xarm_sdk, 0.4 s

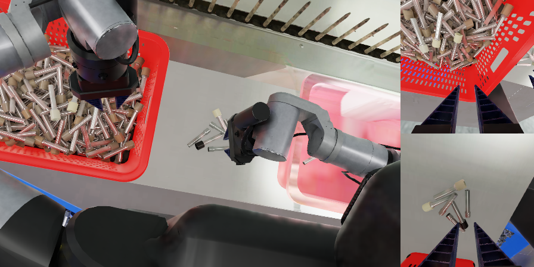R 247 -29 87, 0 0 -100, -97 -25 0, 29. L 254 276 238, -20 -7 -98, 34 -94 0, 30. Camera 98 208 966, 18 -18 -97, 16 -96 21
right.set_servo_cartesian([246.5, -29.2, 87.3, -179.9, -0.2, -75.4])
right.set_gripper_position(240)
left.set_servo_cartesian([253.6, 276.3, 238.3, -179.9, 12.1, 20.0])
left.set_gripper_position(243)

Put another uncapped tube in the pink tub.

right.set_servo_cartesian([245.4, -28.8, 68.7, -179.8, 0.2, -75.9])
right.set_gripper_position(248)
left.set_servo_cartesian([253.7, 276.4, 238.3, -179.9, 12.0, 20.0])
left.set_gripper_position(247)
